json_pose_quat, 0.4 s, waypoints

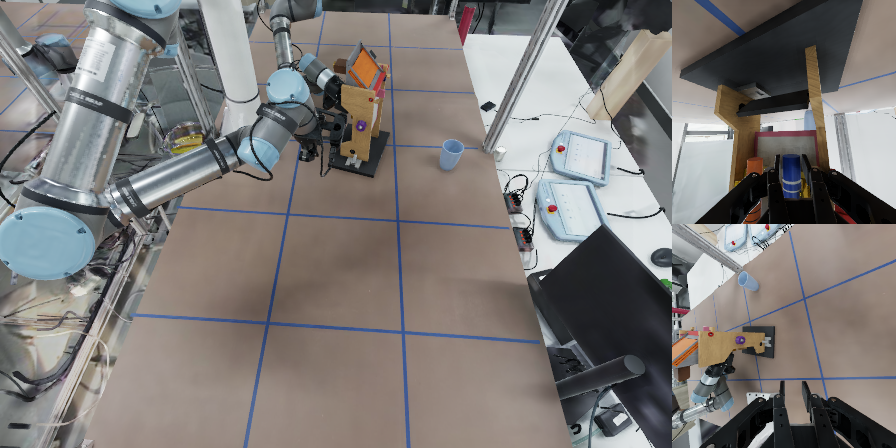R 319 -419 343, 10 44 -89, -20 -87 -45, 29. L 453 -4 161, 74 -61 -26, 64 77 0, 36. Camera 414 -1141 1008, -3 58 -82, 100 6 0
{"right": {"position": [0.319, -0.419, 0.343], "rotation": [0.232, -0.966, 0.109, -0.027], "gripper": 0.029}, "left": {"position": [0.453, -0.004, 0.161], "rotation": [0.572, 0.269, 0.747, -0.205], "gripper": 0.036}}

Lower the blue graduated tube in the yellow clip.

{"right": {"rotation": [0.235, -0.966, 0.109, -0.027]}, "left": {"position": [0.454, -0.005, 0.160], "rotation": [0.574, 0.270, 0.746, -0.205], "gripper": 0.000}}
